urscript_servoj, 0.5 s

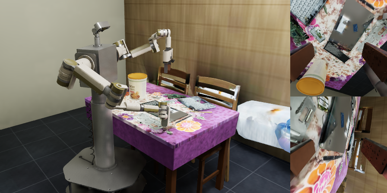R joints -26 81 -57 -38 -43 1, 502 102 58, -9 91 -41, -5 41 91, 84. L joints -24 36 -109 -110 104 -56, 416 372 345, 0 0 -100, -2 -100 0, 84. Camera 932 -1621 863, -32 89 -34, 94 34 0
servoj([-0.4553, 1.4197, -0.9903, -0.6601, -0.7419, 0.0125]) # right
rq_move(0) # right
servoj([-0.4163, 0.6218, -1.8991, -1.9138, 1.8082, -0.9808]) # left
rq_move(0) # left

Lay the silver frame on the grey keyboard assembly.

servoj([-0.4537, 1.4559, -0.9649, -0.6796, -0.7384, 0.0357]) # right
